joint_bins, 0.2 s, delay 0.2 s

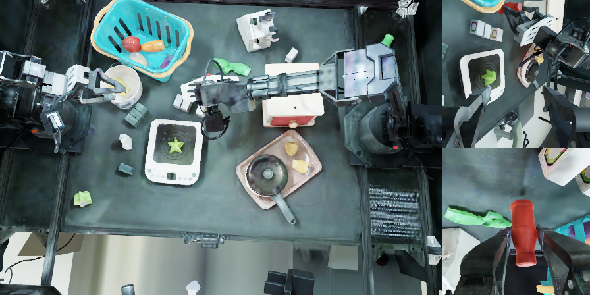R joints -2 31 -7 -32 64 -88, 122 26 63, 48 6 -87, -18 98 -3, 28. L joints 0 -61 60 1 38 90, 5 229 235, -2 -79 -61, -3 -61 79, 62. Camera -269 -26 942, 22 1 -98, 5 -100 0

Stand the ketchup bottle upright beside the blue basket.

128 129 129 128 127 129 99 128 128 128 128 128 128 255
